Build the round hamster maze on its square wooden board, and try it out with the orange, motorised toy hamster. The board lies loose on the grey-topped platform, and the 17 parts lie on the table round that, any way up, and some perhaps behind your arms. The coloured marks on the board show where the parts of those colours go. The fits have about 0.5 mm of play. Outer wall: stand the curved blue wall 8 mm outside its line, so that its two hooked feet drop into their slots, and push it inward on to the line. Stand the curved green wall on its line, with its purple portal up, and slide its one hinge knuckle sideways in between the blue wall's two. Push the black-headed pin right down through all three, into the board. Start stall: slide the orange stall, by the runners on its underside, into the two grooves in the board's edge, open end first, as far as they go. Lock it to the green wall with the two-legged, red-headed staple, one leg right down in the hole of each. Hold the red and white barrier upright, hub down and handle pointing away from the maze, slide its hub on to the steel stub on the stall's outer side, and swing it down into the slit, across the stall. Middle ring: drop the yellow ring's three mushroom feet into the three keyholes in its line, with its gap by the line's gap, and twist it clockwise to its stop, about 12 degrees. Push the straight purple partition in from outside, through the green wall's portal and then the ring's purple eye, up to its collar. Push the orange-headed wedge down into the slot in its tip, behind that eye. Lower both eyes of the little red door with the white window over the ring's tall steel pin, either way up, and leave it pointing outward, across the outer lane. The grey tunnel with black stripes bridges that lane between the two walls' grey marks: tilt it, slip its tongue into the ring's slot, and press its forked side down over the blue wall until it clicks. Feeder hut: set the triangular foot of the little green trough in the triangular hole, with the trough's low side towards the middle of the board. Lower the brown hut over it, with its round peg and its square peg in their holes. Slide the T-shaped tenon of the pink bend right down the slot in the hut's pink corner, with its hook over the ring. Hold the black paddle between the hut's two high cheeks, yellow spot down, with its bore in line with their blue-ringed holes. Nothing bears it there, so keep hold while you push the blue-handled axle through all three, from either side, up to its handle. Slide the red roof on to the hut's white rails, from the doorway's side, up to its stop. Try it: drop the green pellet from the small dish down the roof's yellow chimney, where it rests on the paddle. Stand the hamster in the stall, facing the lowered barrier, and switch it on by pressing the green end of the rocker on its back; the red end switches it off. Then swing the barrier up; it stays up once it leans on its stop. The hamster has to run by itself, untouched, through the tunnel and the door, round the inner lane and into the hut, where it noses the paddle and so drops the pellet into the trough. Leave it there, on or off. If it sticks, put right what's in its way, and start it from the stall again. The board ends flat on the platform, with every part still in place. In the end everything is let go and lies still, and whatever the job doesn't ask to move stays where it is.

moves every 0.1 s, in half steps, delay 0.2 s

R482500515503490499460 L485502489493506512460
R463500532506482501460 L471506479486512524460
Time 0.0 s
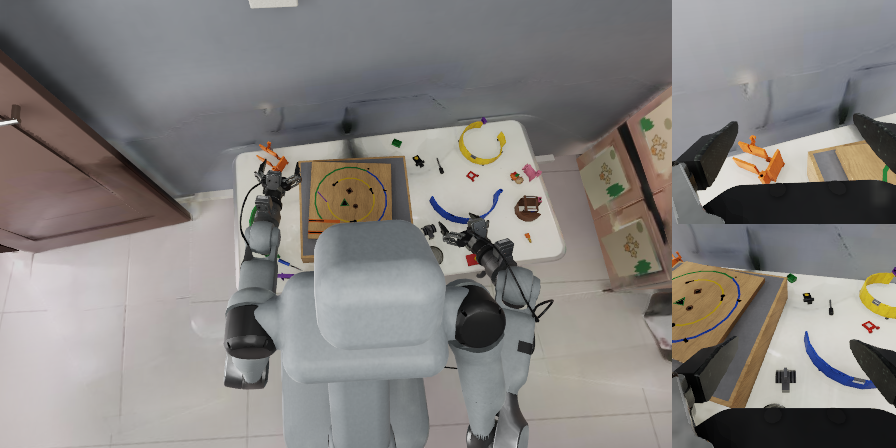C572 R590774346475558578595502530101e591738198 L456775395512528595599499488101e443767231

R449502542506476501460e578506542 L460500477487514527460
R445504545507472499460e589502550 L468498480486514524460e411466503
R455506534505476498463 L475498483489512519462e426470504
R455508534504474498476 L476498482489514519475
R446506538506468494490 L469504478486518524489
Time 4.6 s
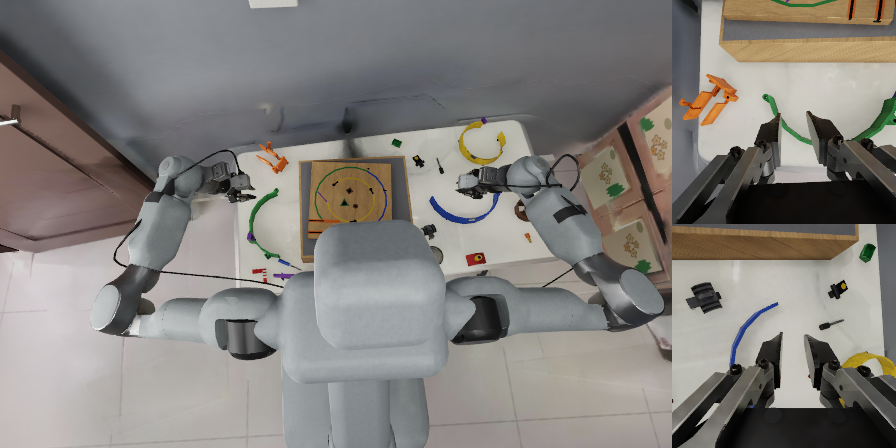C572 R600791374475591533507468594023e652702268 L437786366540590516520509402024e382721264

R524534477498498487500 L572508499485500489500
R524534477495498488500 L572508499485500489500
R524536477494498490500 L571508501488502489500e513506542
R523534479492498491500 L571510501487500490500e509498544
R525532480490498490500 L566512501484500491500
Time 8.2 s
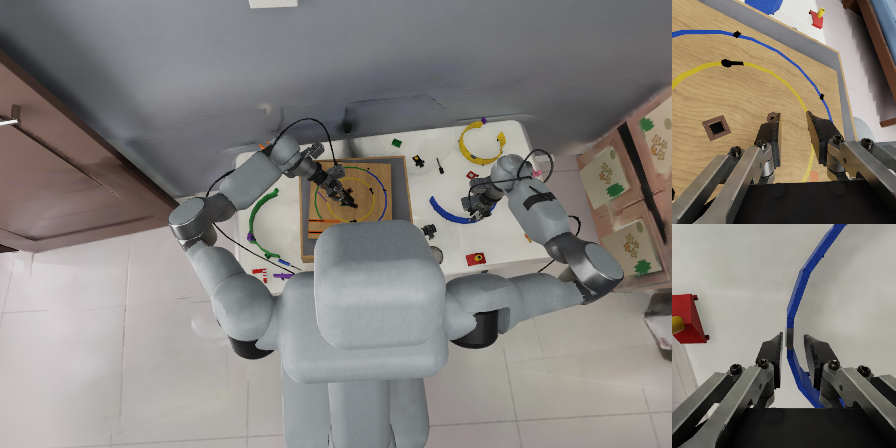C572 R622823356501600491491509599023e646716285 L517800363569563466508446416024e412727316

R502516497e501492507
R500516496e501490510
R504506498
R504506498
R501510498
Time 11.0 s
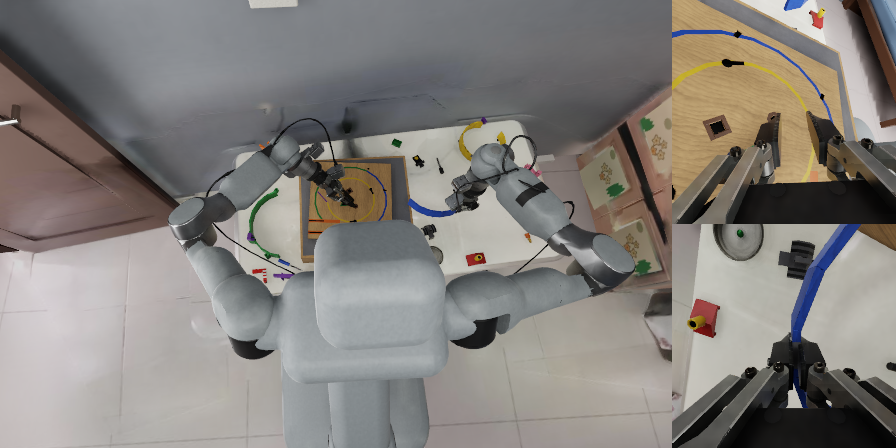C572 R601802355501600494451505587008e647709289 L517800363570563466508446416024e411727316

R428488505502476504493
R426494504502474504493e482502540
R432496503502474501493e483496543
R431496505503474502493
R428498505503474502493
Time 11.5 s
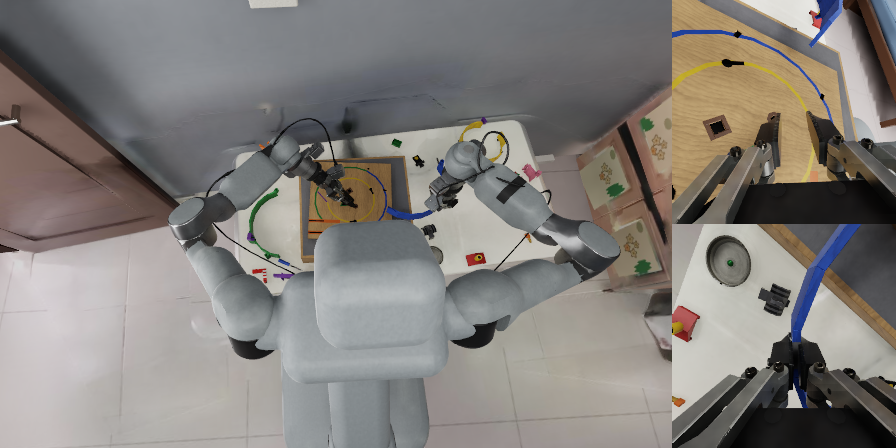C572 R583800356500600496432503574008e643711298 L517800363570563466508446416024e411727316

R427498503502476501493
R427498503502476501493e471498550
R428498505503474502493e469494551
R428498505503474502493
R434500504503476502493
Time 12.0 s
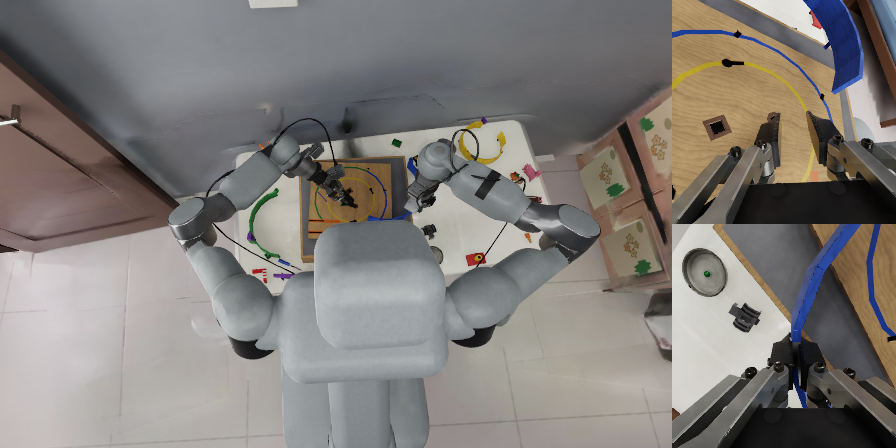C572 R565800357500600498418501557008e636713309 L517800363570563466508446416024e411727316

R443500502502480501493
R455500502503484499493e475480541
R463500504503488499493e480468539
R475498507501490498493
R481506505500492500493
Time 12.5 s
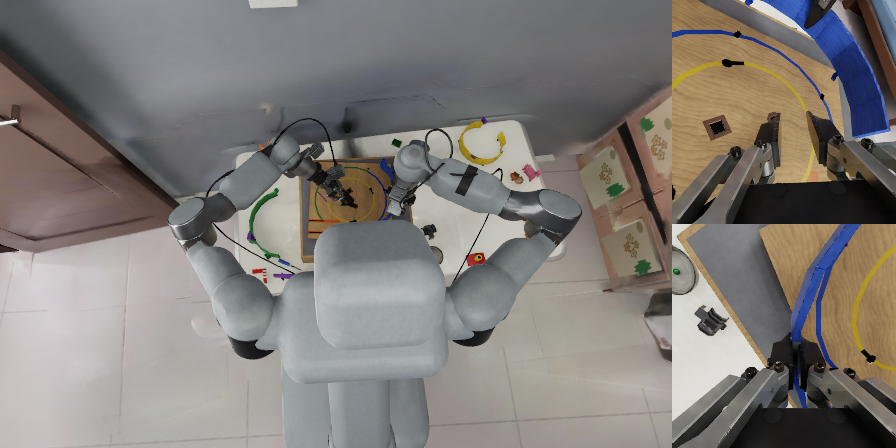C572 R551800357499600500409499542008e629713319 L517800363570563466508446416024e411727316

R489512503
R492514502502496501493e495468518
R491514500e494460522
R497508505501496498493
R494508503
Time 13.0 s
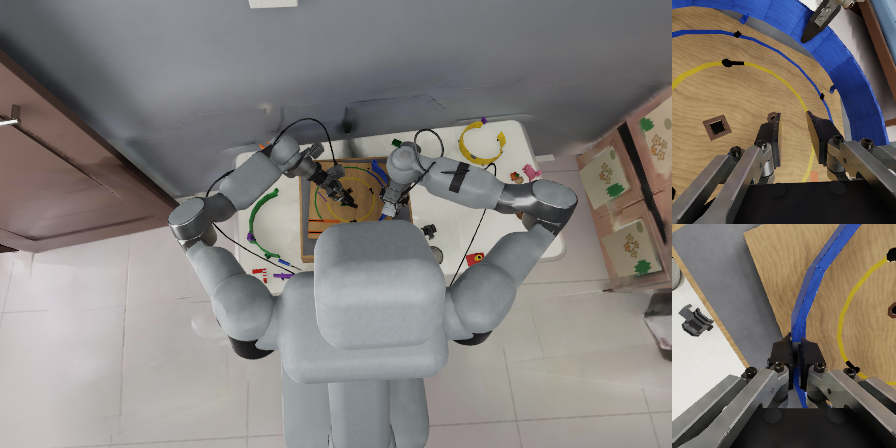C572 R547802357498600501407498537008e626709324 L517800363570563466508446416024e411727316

R494510503500496500493
R495506502e493470517
R497502501e494470515
R503498506
R500500504
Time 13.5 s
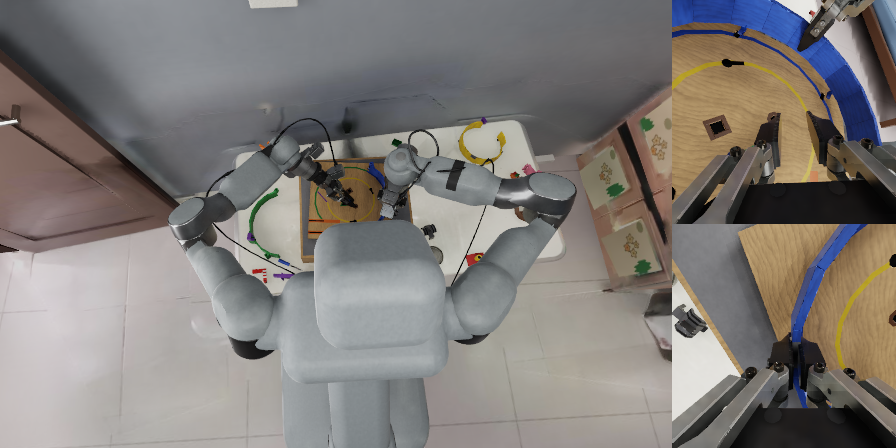C572 R545805357498600500406498534008e625704327 L517800363570563466508446416024e411727316

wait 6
Re496472511
Re491444520
R505498503e486432524
R506498501e483434522
R508498502
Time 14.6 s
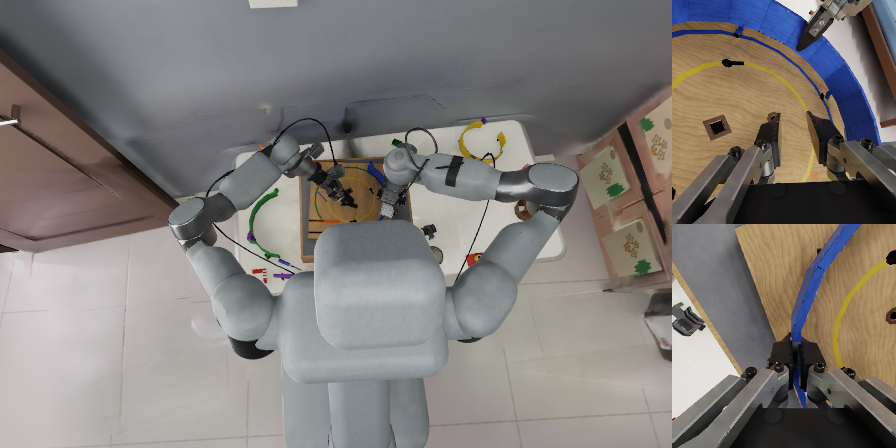C572 R545805357497600500406497534008e623697329 L517800363570563466508446416024e411727316

R506500501
hold
hold
hold
hold
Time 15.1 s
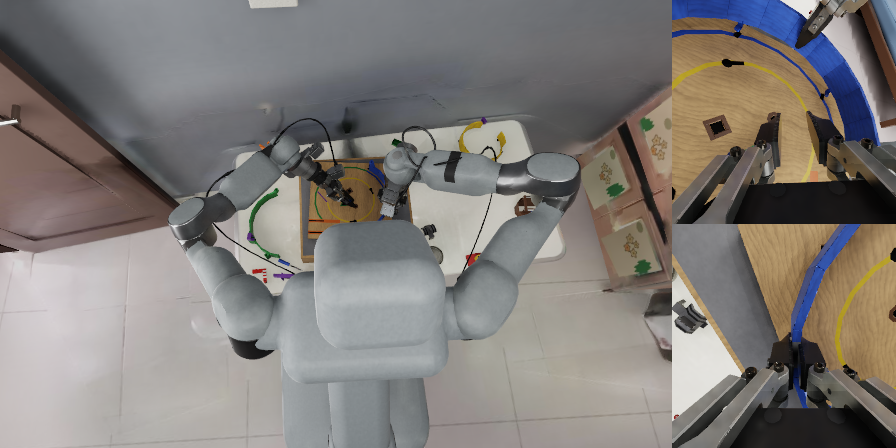C572 R546804358498600501406498534008e621690332 L517800363570563466508446416024e411727316

R501504498
R498510499
R500510500
R502508501
R502504501
R500504500
R500506500
R503506499
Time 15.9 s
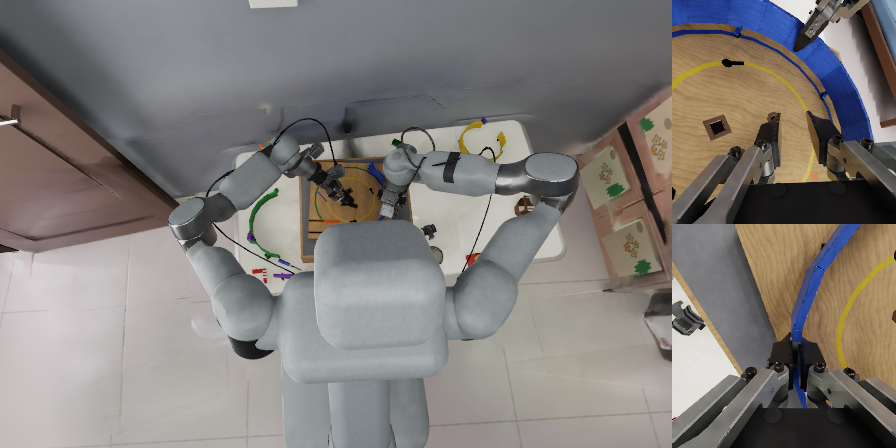C572 R545806358498600501406498534008e621690332 L517800363570563466508446416024e411727316

R503506499
R503508499e495494504
R503508499e495494504
R500500500
hold
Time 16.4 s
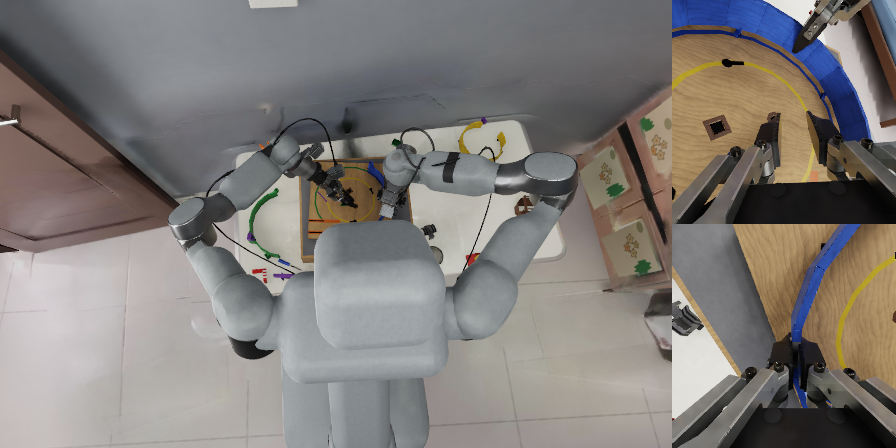C572 R545806358498600501406498534008e621690333 L517800363570563466508446416024e411727316

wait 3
R503502499
R505502498
R504502498
R504502498
R503502499
hold
R504502500
R506502501
R505502498
R506502497
R505502496
R503502495
R501502498
hold
R502502501
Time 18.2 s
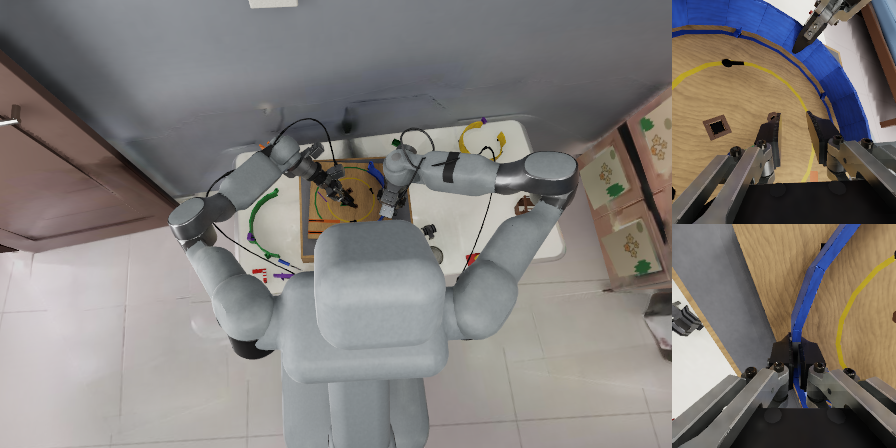C572 R545807358498600501406498534008e620689333 L517800363570563466508446416024e411727316

R503502502
R504504500
R503508499
R503508499
R503506499
R500500500
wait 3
R502494501
R504486500
R503488499
R500494500
hold
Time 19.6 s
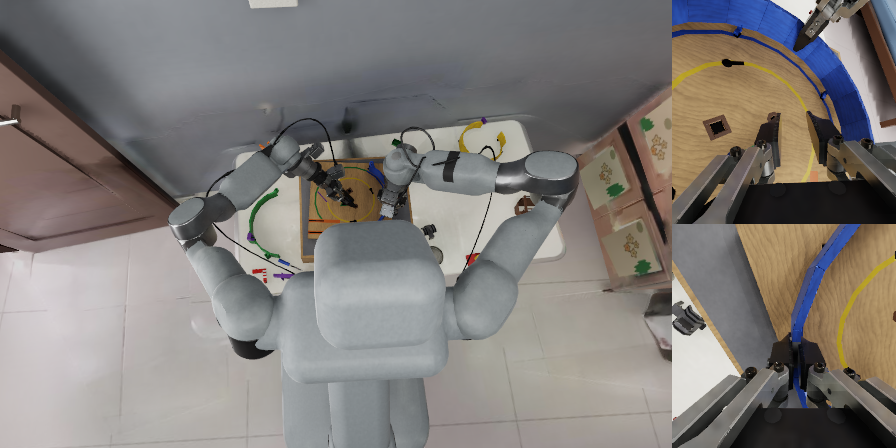C572 R546806358499600501406498534008e620689333 L517800363570563466508446416024e411727316

hold
R500496500
R499494502
R499500502
R499504502
R500504500
hold
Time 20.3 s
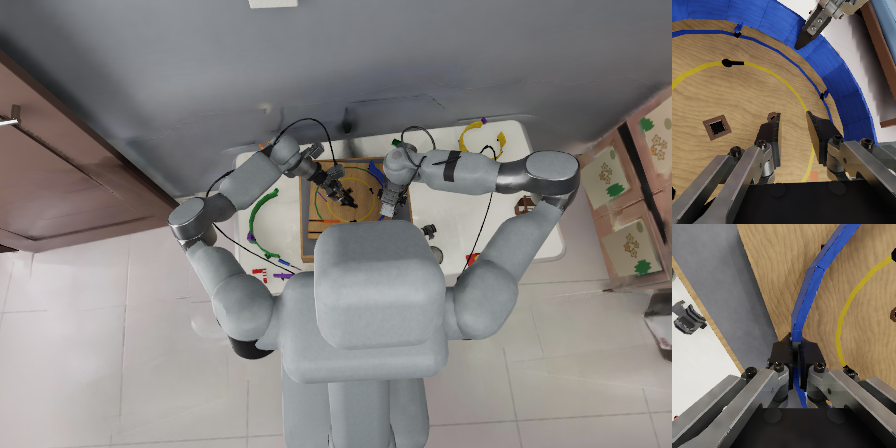C572 R545805358498600501406498534008e621689333 L517800363570563466508446416024e411727316

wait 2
R500504500
R501504498501500498493
R501504498
R498504499
R501506498
R503506499
R502504501
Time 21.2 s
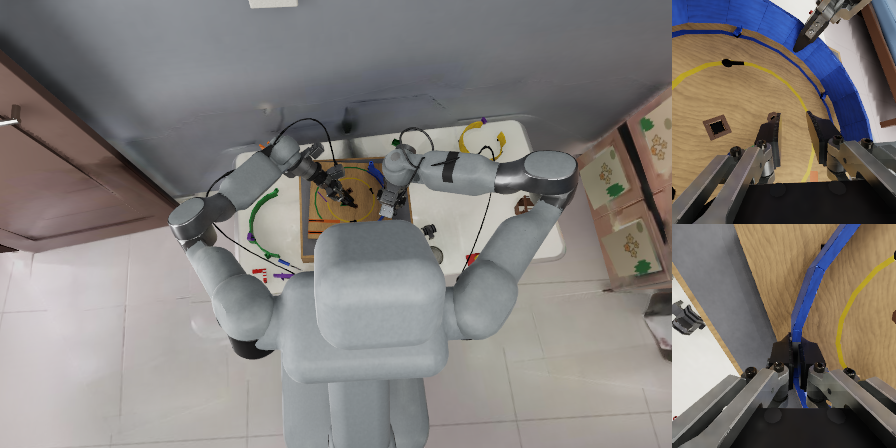C572 R545806358499600501406499534008e620689333 L517800363570563466508446416024e411727316

R502504501
R500506500
R500506500
R500506500
hold
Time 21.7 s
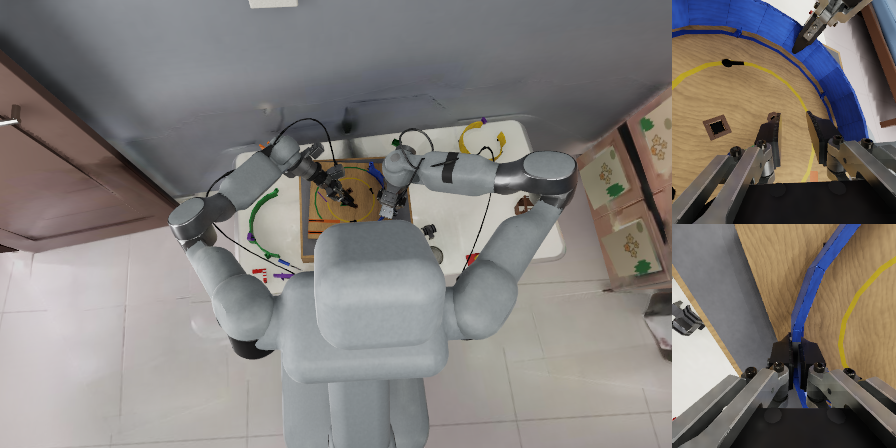C572 R546807358499600501406499534008e620690333 L517800363570563466508446416024e411727316

R500504500
R499506502
R499506502
R500506500
hold
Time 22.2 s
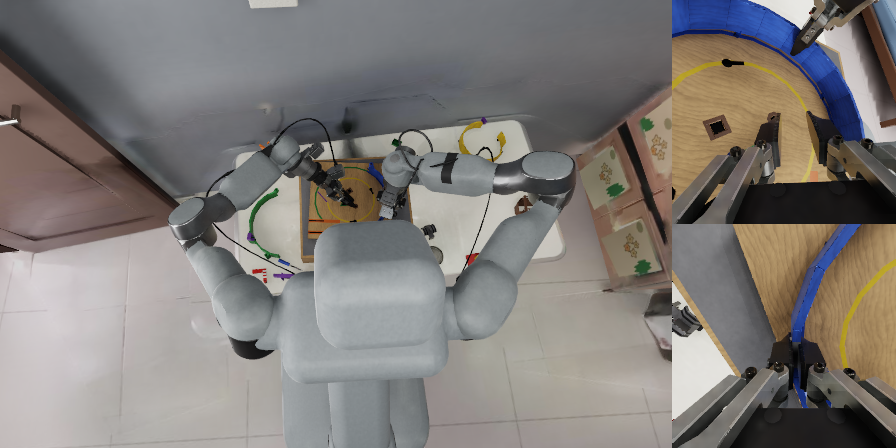C572 R545808358499600501406499534008e620690333 L517800363570563466508446416024e411727316

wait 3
R500500500
R497498501
R496498502
R494498503
R494498503
R494498503
R494498503
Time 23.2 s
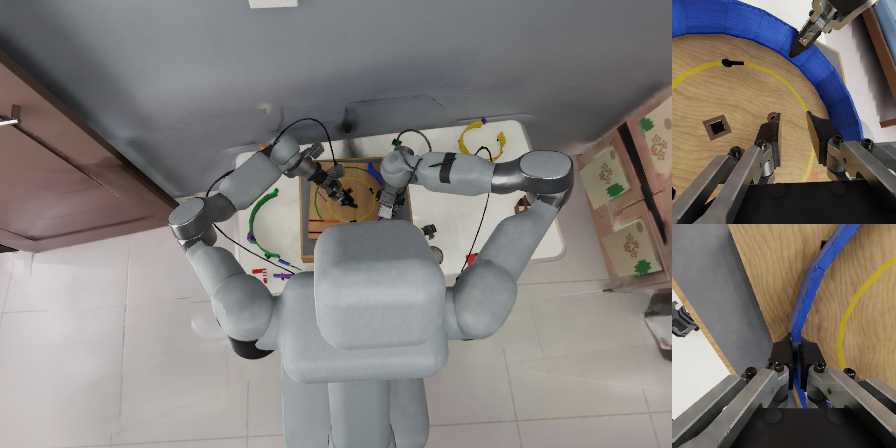C572 R545809358499600501406499534008e619690334 L517800363570563466508446416024e411727316

R494498503
R495498502
R495498502
R496498502
R496498502
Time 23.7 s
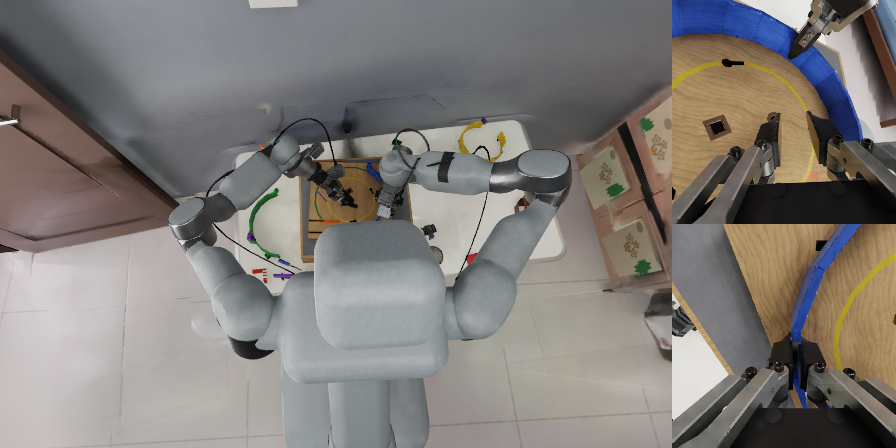C572 R544808358500600501406499534008e618691335 L517800363570563466508446416024e411727316

R496498502
R496498502
R496498502
R496498502
R496498502
R495498502
R496498502500502500517
R496498502500502500517
R496498502500500500514
R496496502
R497496501
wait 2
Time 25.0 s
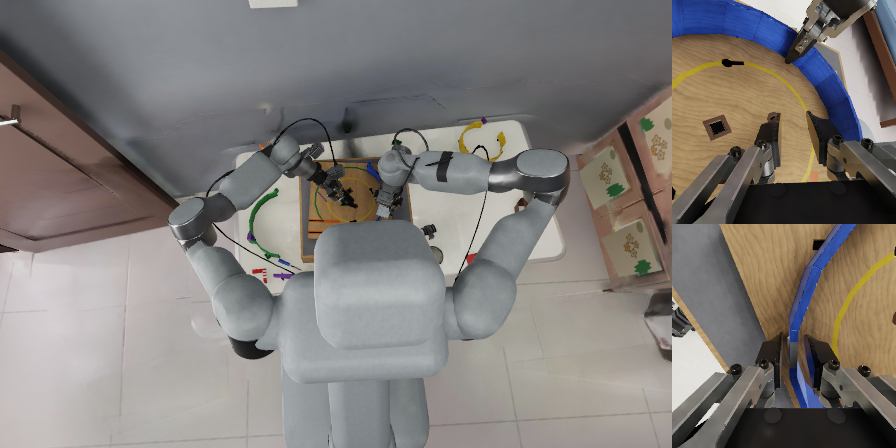C572 R543809359500600501406499535023e617691335 L517800363570563466508446416024e410727315

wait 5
R500490500 L478490502503496499500
R500480500 L459482504504490498500
R499470502 L441486499504482498500
R499466502 L435492489505480498500e431478438
R499466502 L436496482504480498500e434472438
R501474503501500503500 L437500481503480499500
R500480504 L437502478503478502500
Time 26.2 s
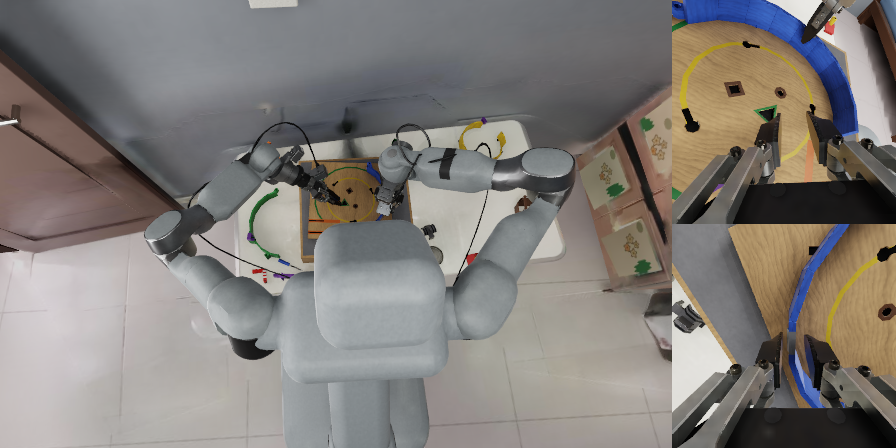C572 R543802359500600501406500535023e619688334 L504797364574563479519449416024e399723304

R500484504e504480498 L437498481503476502500
R499486513503502506500e507480495 L439496482502476501500
R499488522504504509500 L437498481501476503500
R503490523502506508500 L439498482501476503500e463456440
R500490532505506512500 L439498482500474504500e466450442
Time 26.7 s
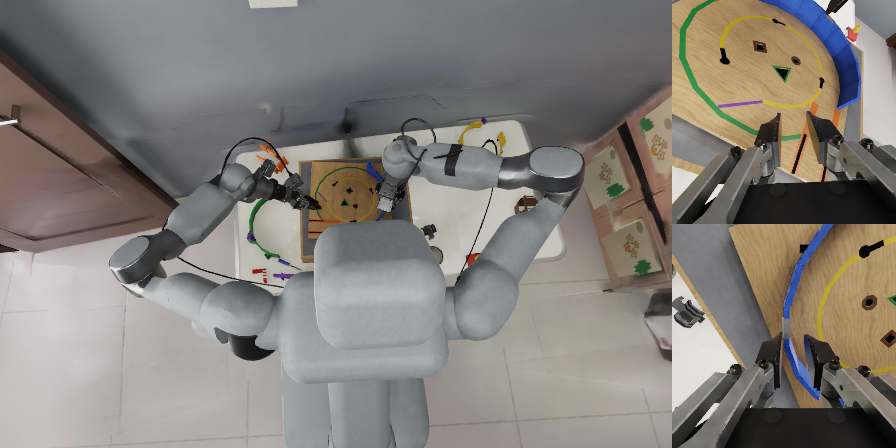C572 R543798361496600502407496536023e621684333 L486797360576565497539452422024e386717286

R500488541506506515500 L434502479497474510500
R504490534503506511500 L451500481499480506500
R502490538505506512500 L452500484498478508500
R499488543506508515500 L442500485497472510500
R504492534503508511500 L455500486498480508500
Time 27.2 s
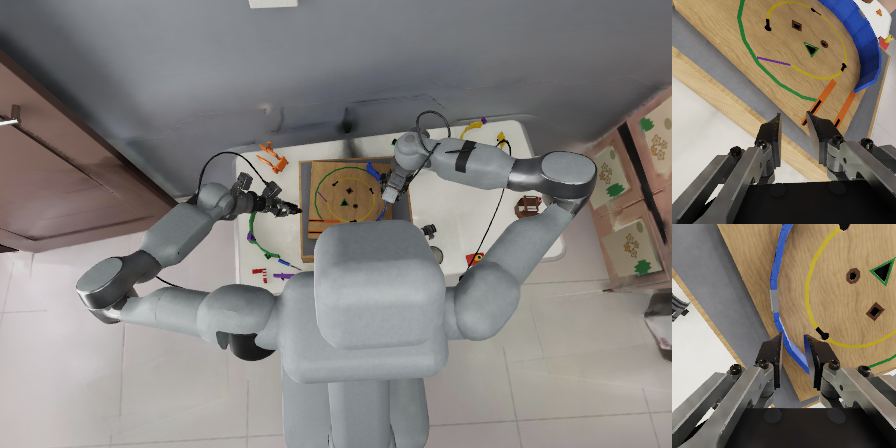C572 R542795368486599505409485539023e625684329 L469798358570570514559454433024e378706271

R502494533503506511500 L458504485497480510500
R500492541503506515500 L446506486496474511500
R504492534503506511500 L455506486495482509500
R505492540503508511500 L458510485494480510500
R498490545504508518500 L445516487494470515500
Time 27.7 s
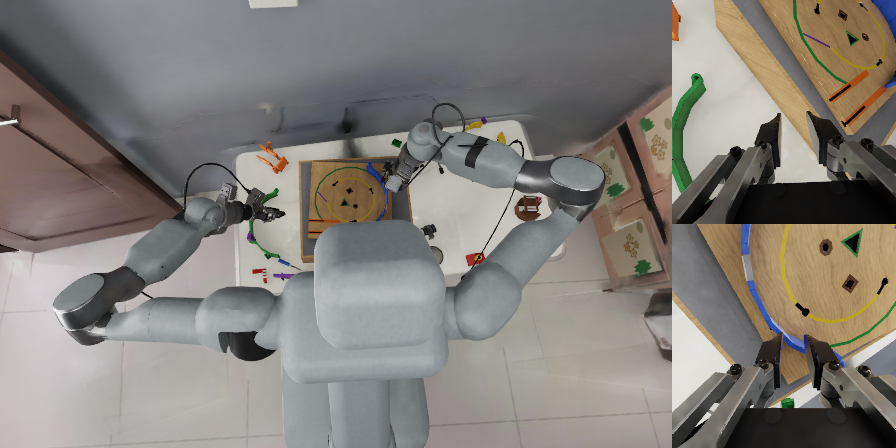C572 R542792377475596509414473543023e628685326 L455799355559577526576459450024e376697261

R505490556504510518500 L439526482492470518500
R506490554504510518500 L445532480489472519500
R503494536503506511500 L472520484494484510500
R505496535500506512500 L476524486493484512500
R499492543502506517500 L461538487489474519500
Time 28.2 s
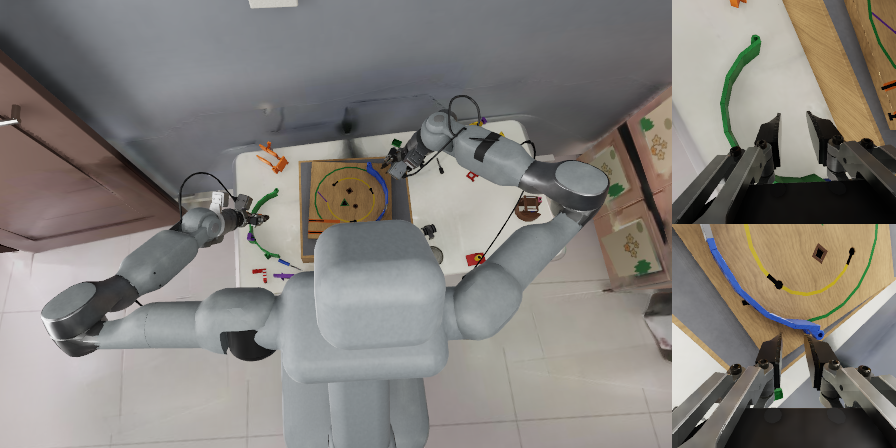C572 R541790389462591514421460547023e630687324 L440804353539586534591469473024e375692256

R505490556504510518500 L462544486488474521500
R504490553502510517500 L467544486489474519500
R506496533501506510500 L486526492492486509500
R504498525502504508500 L492524491492490509500
R499498522501504510500 L478528494492484514500
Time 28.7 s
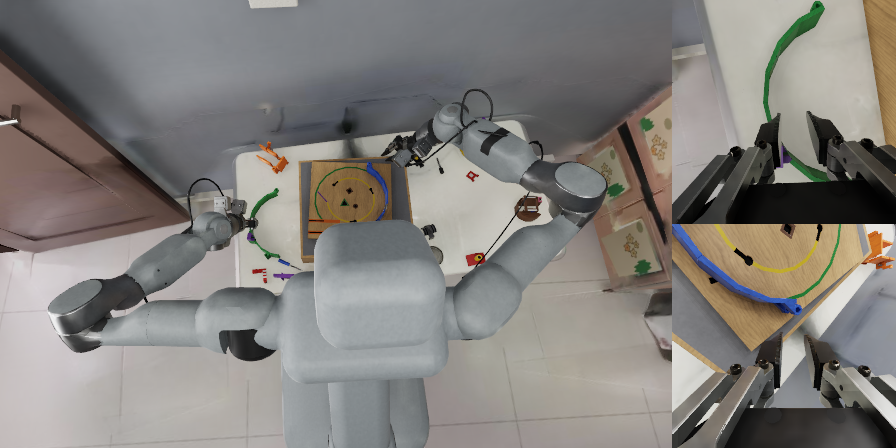C572 R541787399450585518431449551023e631689323 L428813350517593533599484496024e375695258

R502498524500504509500 L484528496493486512500
R499500518500502504500 L489520496493490508500
R499500513501502503500 L496520500495494504500
R497502510 L496518502498496503500
R500502509501502503500 L497518501498496503500
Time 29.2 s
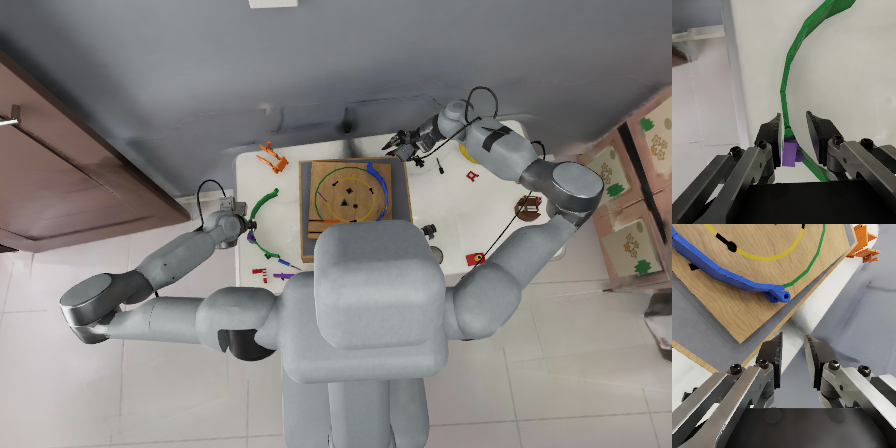C572 R540786404446582520435444552023e630690324 L424819349504596528599493508024e376701262

R496502507 L498516499
R499502506 L500516500496496502500
R499502506501500503500 L496516500498496503500
R499502506 L499514502499498502500
R500504504 L498512499
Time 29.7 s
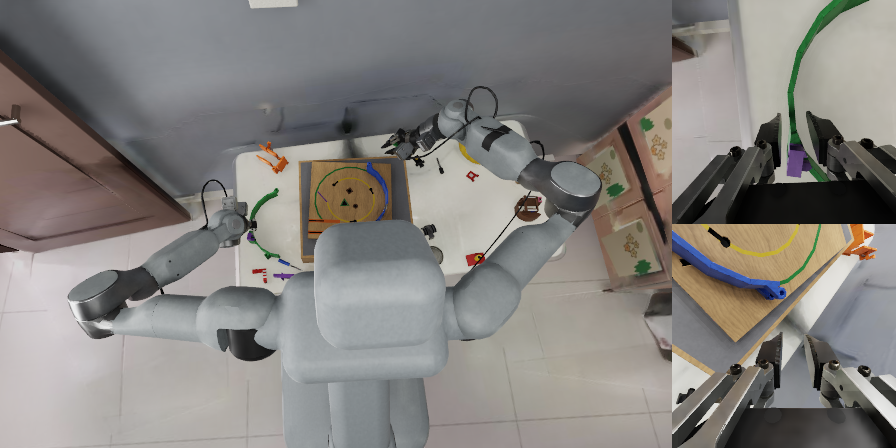C572 R540786406444581520436443552023e630691324 L423823350500596526599497511024e377704265

L501506498e500498512
L502504497e500496509
hold
hold
hold
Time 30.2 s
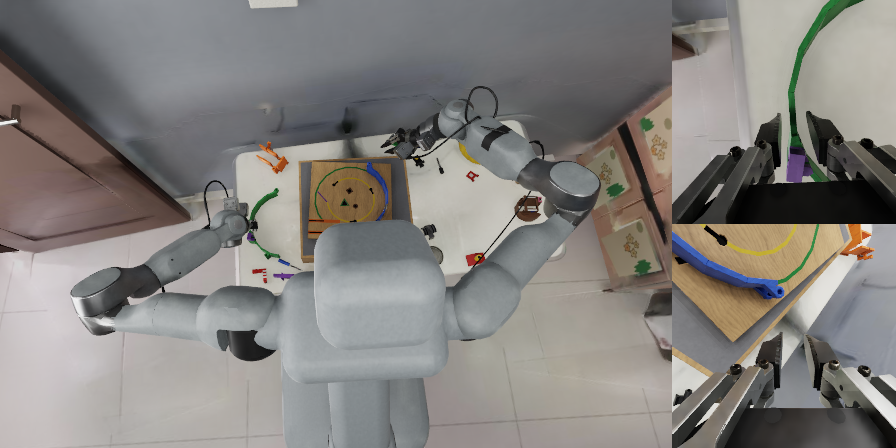C572 R540787406444580520437443552023e629691325 L422825350499597526599498512024e377705266

L498512503500498500500
L497522505
L501518503
L500516500
L501516503
L502518501
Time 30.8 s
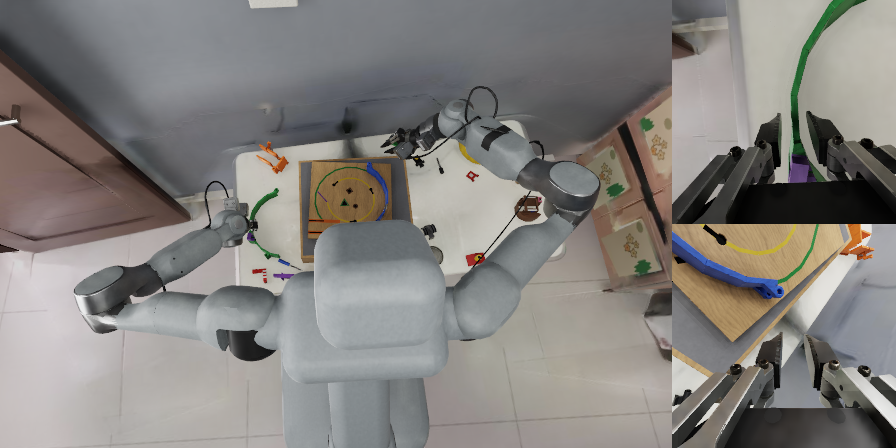C572 R540787406444580520437442552023e629691325 L422827351499597526599498513024e378706267

L502518501
L501518503
L499516502
L500512500
L501506498499500502476
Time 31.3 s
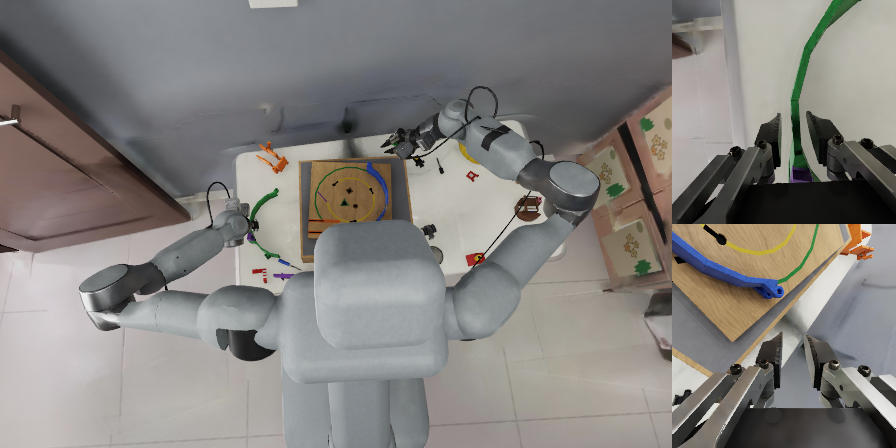C572 R540787406444580520437442552023e629691325 L422831352499597526599498513024e378708269

L503504499500500500476
L503502499500500500486
L501502498500500500494
L501502498500500500494
L501502498500500500494
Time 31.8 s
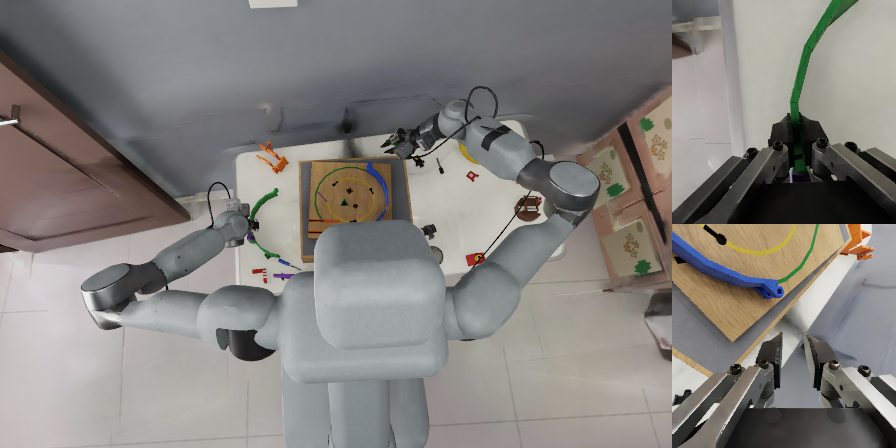C572 R540787406444580520437442552023e629691325 L422832352499597526599498513006e379709269

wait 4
L503480499500504500494
L506460501499506502494
L522432517500514500494
L540414532501520498494
L548408541501524498494
L553408544500526500494
L563418552503524499494
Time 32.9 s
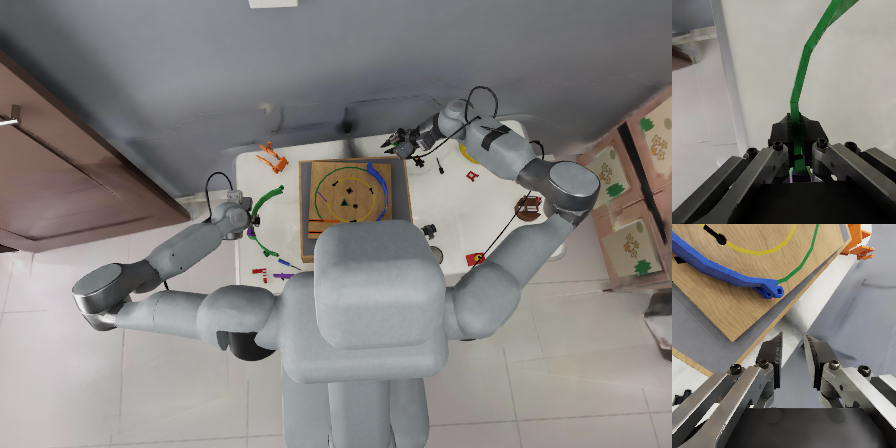C572 R540787406444580520437442552023e629691325 L426819353501597524600498502006e378704270

L573426557504526498494
L569450548500524500494
L557466546501522503494
L553476541502518501494
L551486540500516500494
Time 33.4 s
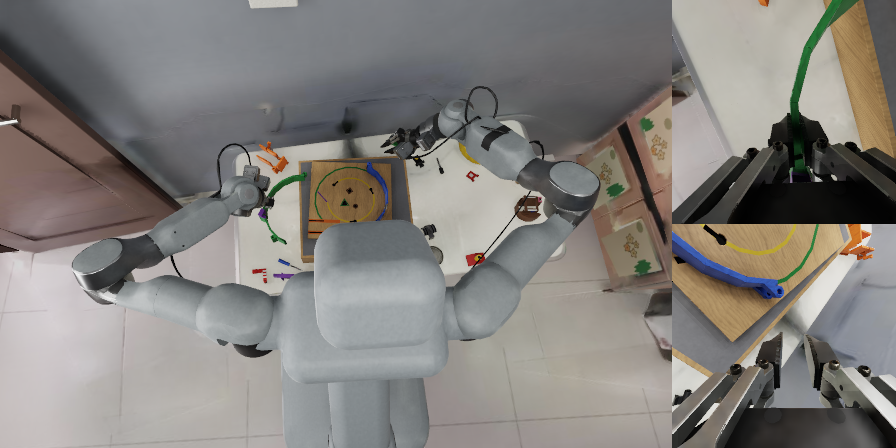C572 R540787406444580521437442552023e629691325 L443803365507597523598497481006e380698283

L557492541500518500494e532466578
L553494541499518502494
L550496542501518503494
L553498544502516501494
L554500539500516500494
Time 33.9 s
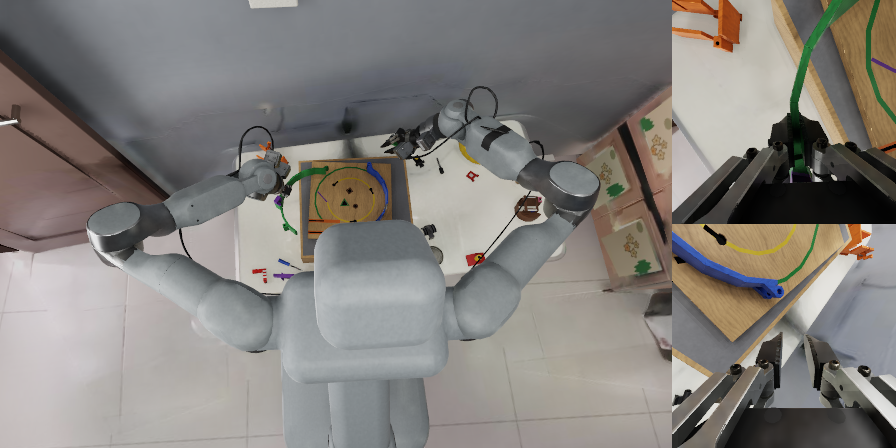C572 R540787406444580521437442552023e629691325 L458800375511597521594497465006e387690302

L553498541500518500494e547468563
L552498546502518501494
L550496546503516502494
L547500538502514501494e549476551
L539502533502512501494e548472545
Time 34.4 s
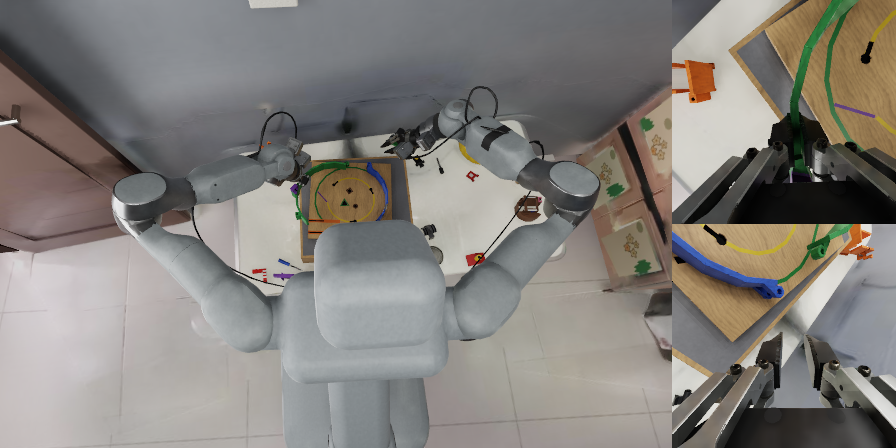C572 R540787406444580521437442552023e629691325 L473800384515597520587496451006e398685317

L529502530502510501494
L523500524502508501494
L519500520502506501494e535472527
L514508512500506500494e536466525
L504510509
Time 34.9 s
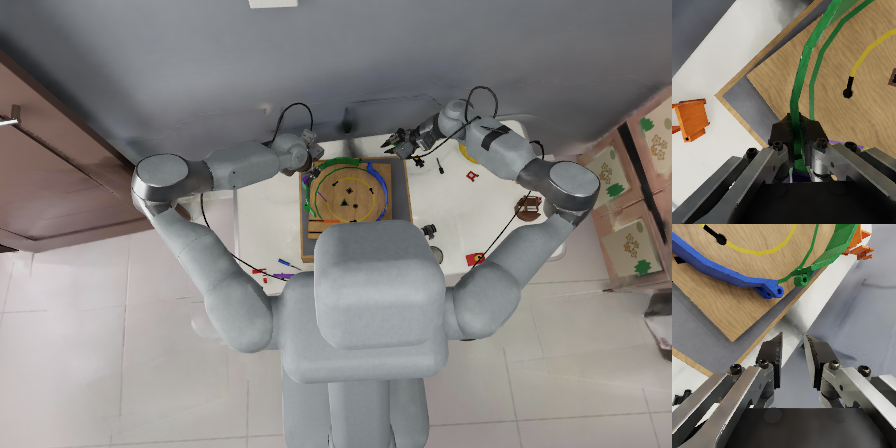C572 R540787406444580521437442552023e629691325 L483801391517597519582497443006e407682326

L498512508
L504512505502502501494e528478516
L507514504500504500494e535472520
L500512504
L498506508
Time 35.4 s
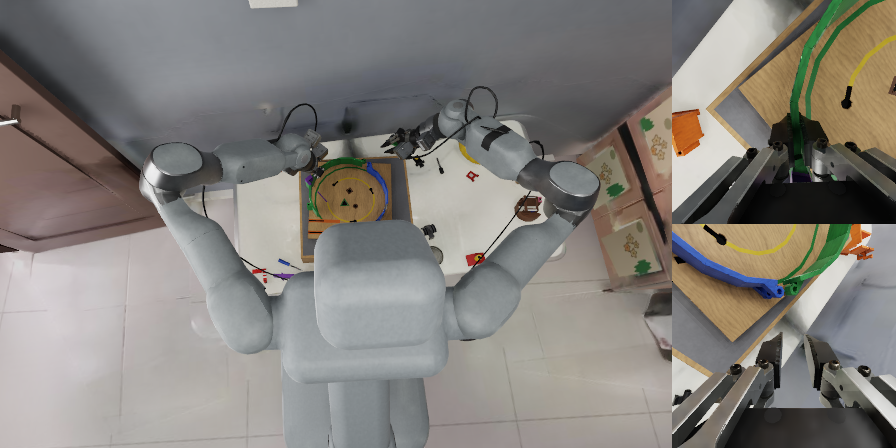C572 R540787406444580521437442552023e629691325 L485804393518597519580496441006e414676330

Le520482509
Le518482508
L496498502
hold
hold
